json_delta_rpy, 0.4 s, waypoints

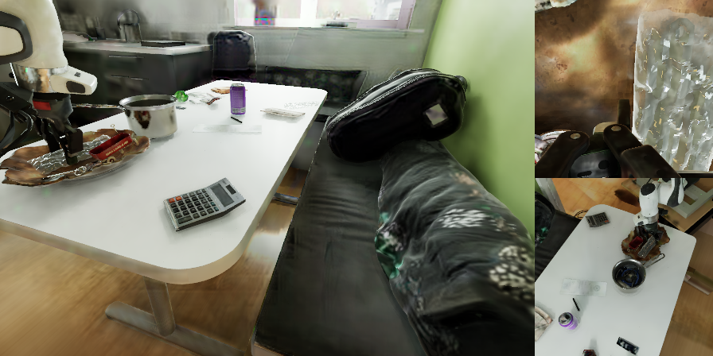R 374 227 40, -6 21 -98, -26 94 22, 57. Camera 266 -512 321, 66 56 -50, 66 -75 3

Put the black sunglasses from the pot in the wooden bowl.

{"arm": {"position": {"x": 29.2, "y": 12.2, "z": 90.0}, "rotation": {"roll": 0.4, "pitch": 0.1, "yaw": -0.5}, "grip": 0.23}}
